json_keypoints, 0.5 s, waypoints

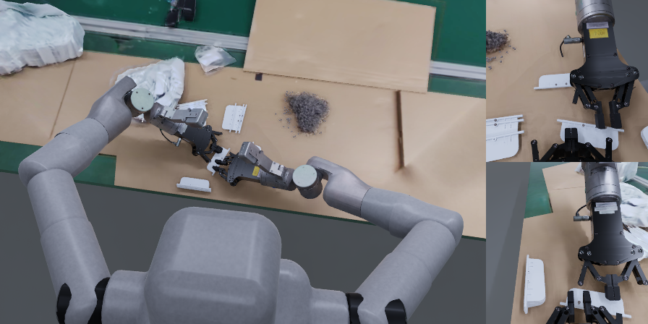R 380 62 24, 23 91 -35, 97 -26 -1, 12. L 430 70 12, -22 -80 -56, -96 27 0, 0. Camera -15 -25 1175, 34 2 -94, 7 -100 0
{"right": {"points": [351.6, -46.5, 65.8, 364.3, 66.5, 24.1, 395.3, 58.3, 23.7]}, "left": {"points": [457.4, 165.4, 79.7, 420.8, 72.5, 12.3, 440.1, 67.0, 12.4]}}

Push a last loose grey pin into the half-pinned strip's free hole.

{"right": {"points": [346.3, -88.6, 106.5, 361.2, 24.4, 65.9, 391.3, 16.1, 65.9]}, "left": {"points": [459.6, 172.4, 99.4, 424.0, 79.3, 31.8, 443.3, 74.0, 31.9]}}
